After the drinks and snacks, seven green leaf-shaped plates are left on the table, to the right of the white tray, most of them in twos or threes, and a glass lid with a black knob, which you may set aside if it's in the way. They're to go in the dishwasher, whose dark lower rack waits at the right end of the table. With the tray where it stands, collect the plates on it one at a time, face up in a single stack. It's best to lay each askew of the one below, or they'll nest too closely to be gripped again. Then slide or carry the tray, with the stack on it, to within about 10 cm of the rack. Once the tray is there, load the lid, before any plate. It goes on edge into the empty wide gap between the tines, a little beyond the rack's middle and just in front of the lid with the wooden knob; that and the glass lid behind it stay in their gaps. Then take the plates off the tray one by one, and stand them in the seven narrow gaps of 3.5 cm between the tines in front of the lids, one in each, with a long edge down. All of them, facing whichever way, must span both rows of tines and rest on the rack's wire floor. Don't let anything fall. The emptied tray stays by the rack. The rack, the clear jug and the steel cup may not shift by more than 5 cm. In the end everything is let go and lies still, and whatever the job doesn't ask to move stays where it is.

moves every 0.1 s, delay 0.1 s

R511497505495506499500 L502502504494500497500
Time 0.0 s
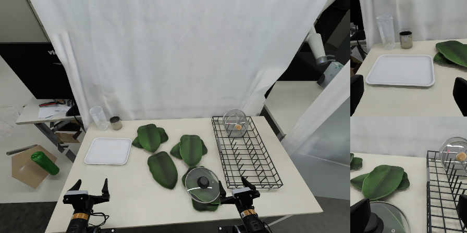C546 R567680321488526596598490515100 L416676317489521597599511509100

R521495509490513499500 L503504509488501495500
R542487519483523500500 L506508519478500490500
R556480527479530501500 L508509528472500487500
R567477534480531503500 L512511539469499482494
R571477538482530505500 L515514547469497480493
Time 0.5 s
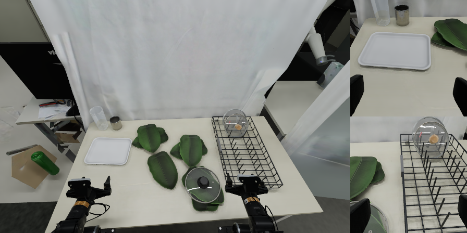C546 R580676327513545588599491490100 L417680323492548588600503507098

R572478539487526507500 L517518557469495478481
R571478540490523509500 L519521564469494477484
R567479538494519507500 L521523571471493476476
R562481537496516507500 L522524574473493476483
R550485530497512505500 L523525576476494477475
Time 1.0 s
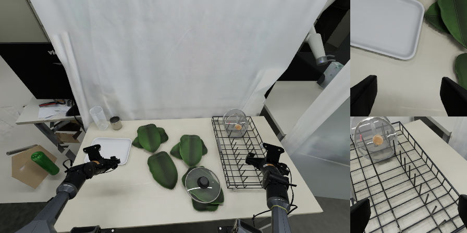C546 R608667344536562570590496457100 L423688348507581559596478519066

R539489524499509505500 L522523576479495477483
R523493513500505503500 L523523576482496477476
R511497506500503502500 L523523575484498477483
R504499502 L524525574488499476486
R502499502 L525527572490500476494
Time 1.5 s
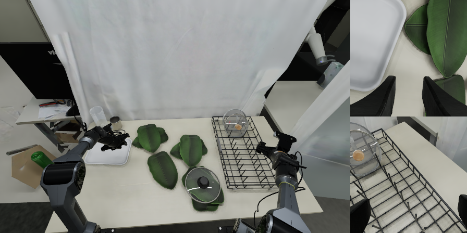C546 R620664351539565565586500448100 L431698380531588537585457532029

R502499502 L525533562493498478500
R502499502 L525538552494496479500
R502499501 L522537534496496486500
L520534520497497491500
L516526510499499496500
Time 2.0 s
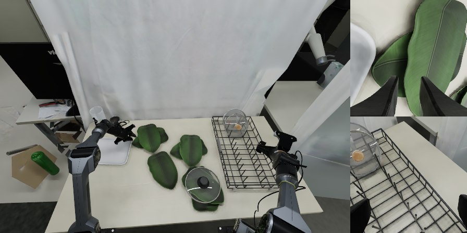C546 R620664352539565565585500448100 L438714403550580532570441540025

L514519508
L510509507
L507502505
L505499504
L505498504
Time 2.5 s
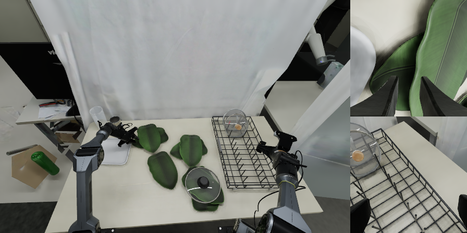C546 R621664352539565565585500448100 L441721404551580531569440541025

L505498503
L505498503
L504498503
L503499502
hold
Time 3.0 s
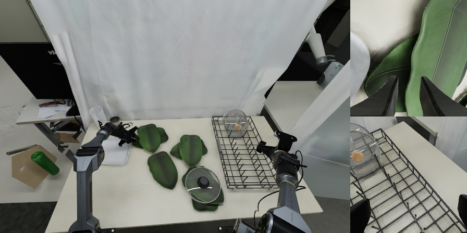C546 R621664352539565565585500448100 L442721405552579532568439540025

hold
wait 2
L502502502
L504505503
L505509504
L505512503
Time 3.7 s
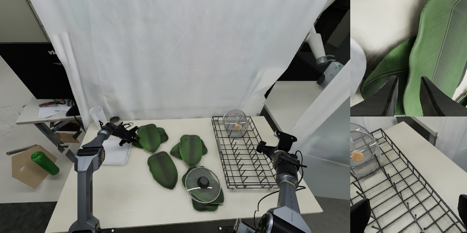C546 R621664352539565565585500448100 L443722406552579532568439540025

L507510504
L509506505
L510502506
L510499506
L508499505
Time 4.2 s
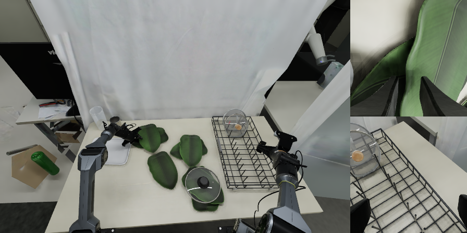C546 R621664352539565565585500448100 L447724408553579532568438539025

L506500504
L503502503
L501502501
L500504500499500500475
L499506499499500501475
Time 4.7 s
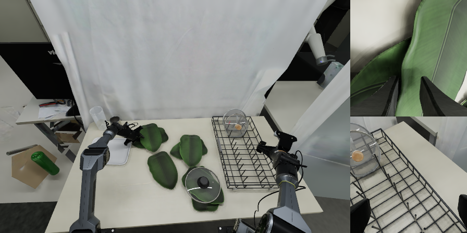C546 R621664352539565565585500448100 L448725409553579532568438540011

L499505499500500501489
L498508497498499501492
L498502496498499500492
L499496495497499500492
L502485497
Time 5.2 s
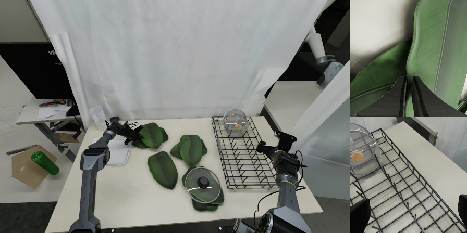C546 R621664352539565565585500448100 L449724411553578533568437538008

L504473498
L508460501
L511452502
L507451499499500501495
L502453495
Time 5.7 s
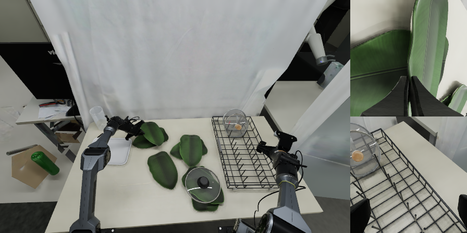C546 R621664352539565565585500448100 L453711413553578533567437540003

L497456493
L497455494
L497464498
L497475499
L497483500
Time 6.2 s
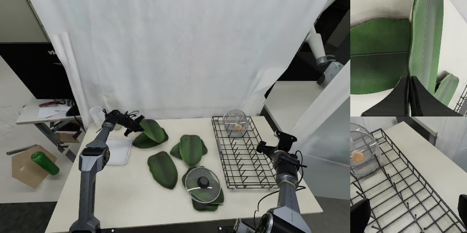C546 R621664352539565565585500448100 L453701410553579531568438541003

L497487500
L496487500
L497487500
L497488501
L498492501
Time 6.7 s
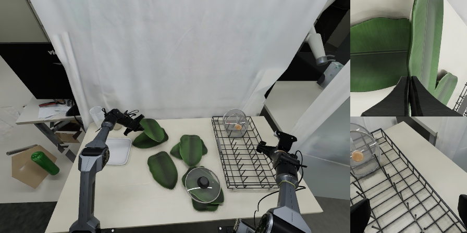C546 R621664352539565565585500448100 L453699410553579531568439540003

L499496501
hold
hold
hold
L492500491495492501498
L485500482489485502498
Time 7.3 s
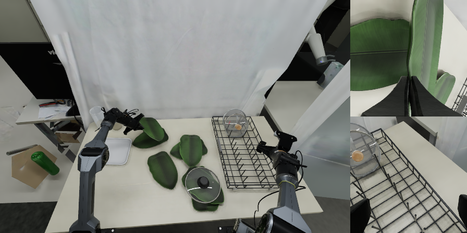C546 R621664352539565565585500448100 L453697410553579532568439540003

L473500467483471502498
L463500458480461503498
L454502454483452504498
L449503454486449506498
L441505460497449509498
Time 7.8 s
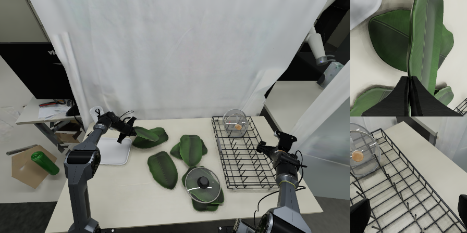C546 R621664352539565565585500448100 L440695392532589532538457582003

L433507465506451513498
L424510473517459516498
L418511480523466518498
L419520486526477512498
L424526489526485506498
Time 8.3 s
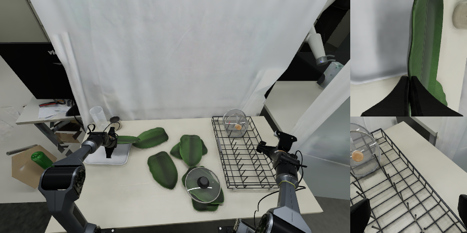C546 R621664352539565565585500448100 L411699377488583554498445584003

L449537495519494501498
L472544499511499498498
L491542503505502497498
L500537502501504498498
L503529499500503499498
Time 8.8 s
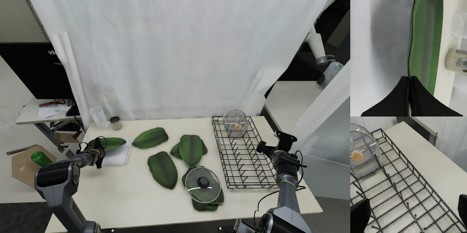C546 R621664352539565565585500448100 L397713376485574566492433574003

L503525498500503499498
L502524497500502499514
L501523496499501498507
L502523496499501499514
L502525495498501499508
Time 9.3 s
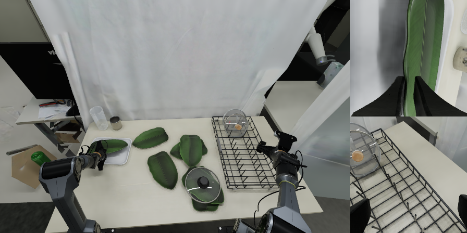C546 R621664352539565565585500448100 L397718377487573567492432573014

L502524496498501500514
L502522496498501500509
L502517496498501500512
L502514496498501499508
L502512495
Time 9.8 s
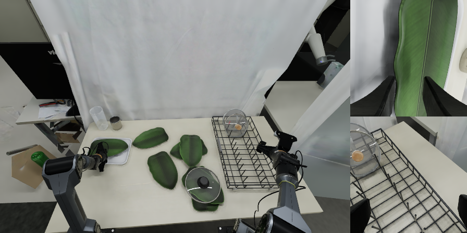C546 R621664352539565565585500448100 L397722377487573567493432573033

L503511496
L502511496
L502511496
L502509496
L501506496
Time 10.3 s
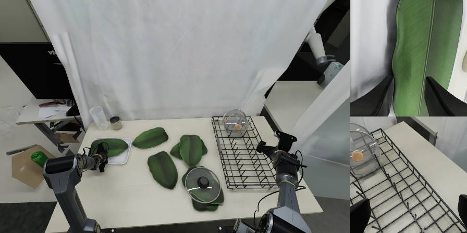C546 R621664352539565565585500448100 L398724377488574566492433574035

L501504497
L500503497
L500503497
L500502497
L500502498
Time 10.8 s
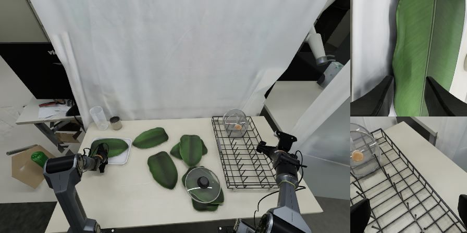C546 R621664352539565565585500448100 L398724376488574566492433574035

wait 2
R484505497496495501500 L501496492
R469509494492491503500 L502490486
R444515488486484504500 L504477477500499501500
R426519482481478504500 L505464473
R415523477478473504489 L506451464500498503500
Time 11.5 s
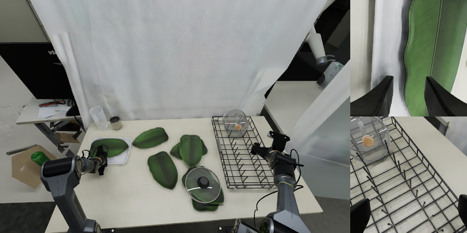C546 R607667350528574561592497461100 L399720369488575565493434574035

R413525474478471504489 L508443458498497504500
R414525472478469503487 L510440452495496503500
R414524470479468502492 L513441449493496502500
R416525469480467501488 L515442447493496498500
R417526468481466500491 L517443445493497495500
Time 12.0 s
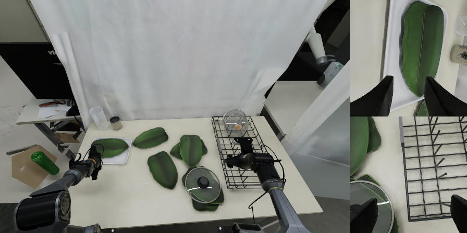C546 R571676340501590543600496507079 L402696351480577561491437577035

R422534471483468500493 L519447448494499492500
R426543473483470499500 L520448454496501492500
R448551482488480499500 L517456464498502493500
R467553492493489500500 L514464472499502494500
R484545499497496501500 L509477484500501496500
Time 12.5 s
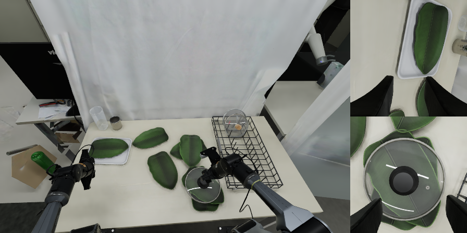C546 R547690331491597524591498542072 L407679334486582555485443581035

R491537501 L506485493
R495522500 L504491499
R496512499 L503492501
R497505498 L503491502
R498504497 L503492502
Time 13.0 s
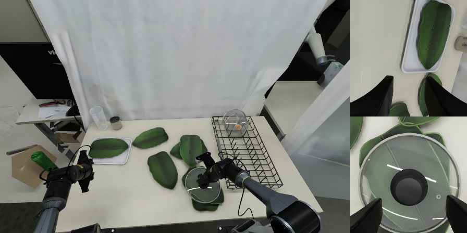C546 R545700332491597522590499544072 L409676331488583554484445582035

R498504496 L502493502
R498504496 L502496501
R498503497 L501498500
R499502498
hold
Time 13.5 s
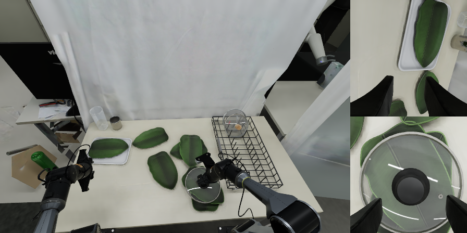C546 R544701331490597522590499544072 L409674331489582556484443581035

hold
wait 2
R498514503
R496529505
R497528505
R497525505
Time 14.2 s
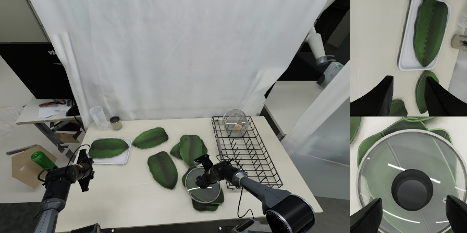C546 R543707332490597521590499544072 L409674331489582556484443581035

R498522505
R498517505
R499511503
R499505502501500501488
R500502501501500500488
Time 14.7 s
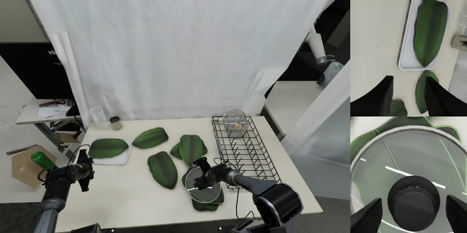C546 R543714333490597522590500544069 L409674331489582556484443581035

R500501501501500500460
R501500501501501500460
R501500500500500500460
R501500500500500500461
R501500500500500500461
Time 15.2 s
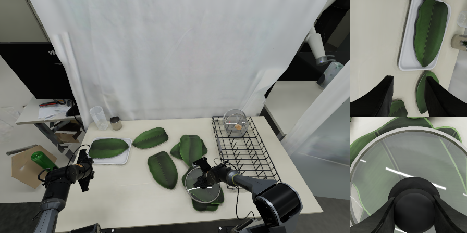C546 R542715333489597522590500544039 L409674331489582556484443581035

R501500500500501500461
R501497500
R500494501
R500483501
R501472500
R500462502
R498456506503500501490
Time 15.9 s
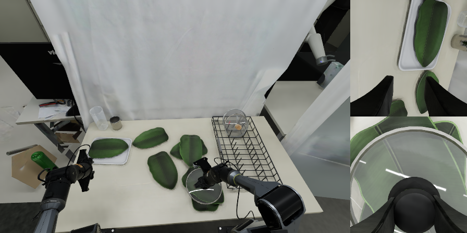C546 R543712331491598519590500544039 L409674331489582556484443581035

R497465507504500502490
R497477506503500501490
R498486505
R498489506503500501490
R497489507503499501490
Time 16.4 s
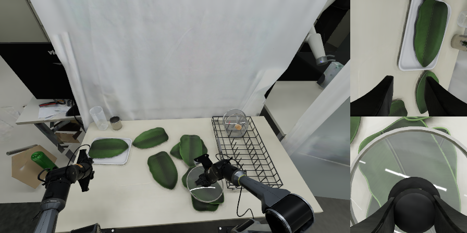C546 R543705331491598519590500543039 L409674331489582556484443581035

R497489507504499502490
R497490506503499501490
R498494504
R499497502
hold
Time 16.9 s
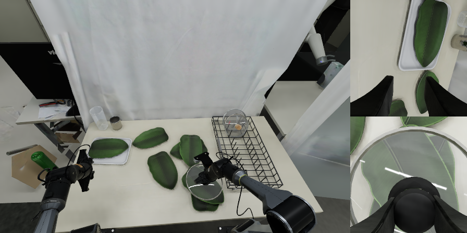C546 R542702333490597522590500543039 L409674331489582556484443581035

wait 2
R485500496499494500490
R469499493498488499490
R445499487496480499490
R429500483494475498490
R419501479495474498490
